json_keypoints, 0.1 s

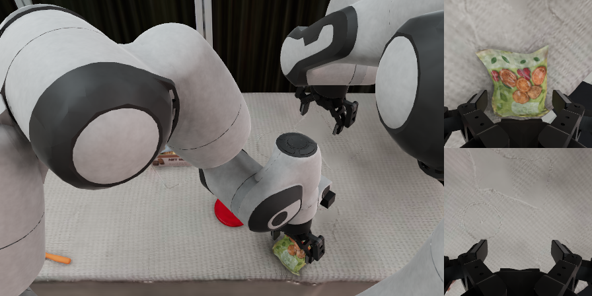R 521 -237 174, 0 0 -100, -67 -74 0, 85. L 267 -171 26, -10 -11 -99, -66 -73 15, 85. Camera -112 -25 837, 63 2 -77, 3 -100 0
{"right": {"points": [521.0, -236.9, 294.3, 556.1, -198.3, 174.2, 485.6, -276.1, 174.4]}, "left": {"points": [278.8, -158.2, 144.8, 232.1, -209.7, 33.8, 301.5, -132.9, 18.3]}}

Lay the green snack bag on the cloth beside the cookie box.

{"left": {"points": [277.7, -164.3, 138.4, 232.3, -215.1, 26.5, 301.7, -137.5, 12.5]}}
